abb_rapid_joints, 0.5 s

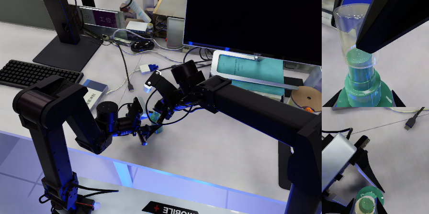R joints 47 107 86 -27 -16 -21, 312 99 138, 21 65 -73, 96 -30 1, 20. L joints -15 102 19 70 40 12, 314 103 58, 53 -82 -22, -84 -55 1, 47. Camera -121 0 725, 59 12 -80, 20 -98 0
T_ROB_R: MoveAbsJ [46.8,107.4,86.3,-26.7,-15.6,-20.5], vmax, fine, tool0;
T_ROB_R: g_MoveTo 19.6;
T_ROB_L: MoveAbsJ [-15.1,102.3,18.5,69.6,40.1,12.4], vmax, fine, tool0;
T_ROB_L: g_MoveTo 46.5;

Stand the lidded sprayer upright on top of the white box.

T_ROB_R: MoveAbsJ [46.5,107.2,83.4,-23.4,-16.0,-20.9], vmax, fine, tool0;
T_ROB_R: g_MoveTo 0.0;
T_ROB_L: MoveAbsJ [-15.1,102.3,18.5,69.6,40.2,12.4], vmax, fine, tool0;
T_ROB_L: g_MoveTo 0.8;
